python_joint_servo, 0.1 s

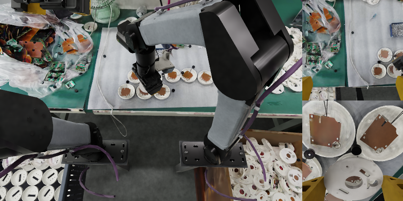R joints 43 105 71 -56 1 100, 239 28 261, 1 -2 -100, -84 -55 0, 58. L joints 12 77 97 -82 7 11, 279 228 523, 48 -2 -88, -2 -100 1, 93. Camera -85 9 768, 45 1 -89, 2 -100 0
right.servo_j([0.751, 1.841, 1.237, -0.977, 0.024, 1.743])
right.gripper.move(0.058)
left.servo_j([0.202, 1.345, 1.695, -1.436, 0.118, 0.195])
left.gripper.move(0.093)

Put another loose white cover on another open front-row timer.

right.servo_j([0.764, 1.844, 1.219, -0.957, -0.001, 1.765])
right.gripper.move(0.046)
